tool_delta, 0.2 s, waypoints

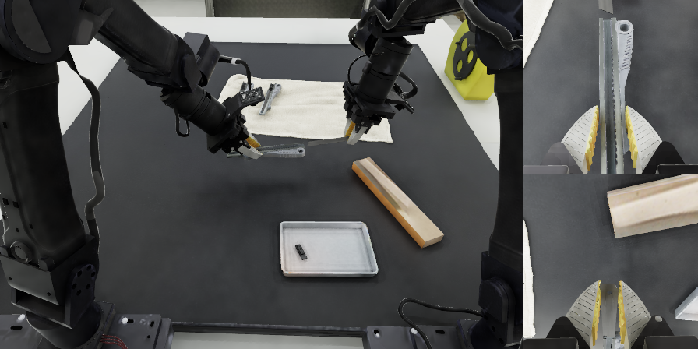R 178 427 562, -24 97 -5, 19 -1 -98, 12. L -13 430 527, 66 74 10, 13 1 -99, 22. Camera 509, 0 69 73, 100 0 0

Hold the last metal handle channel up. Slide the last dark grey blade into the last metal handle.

R494501502500500500495 L500500500500500500478
